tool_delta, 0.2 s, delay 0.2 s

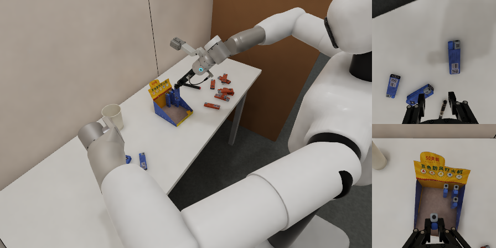R -42 566 744, -57 78 26, 51 9 86, 12. L -236 645 340, -8 98 18, -78 5 -63, 39. Camera 750, -1 74 67, 100 1 0

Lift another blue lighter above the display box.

R503504507488505505488 L509531514497510496501
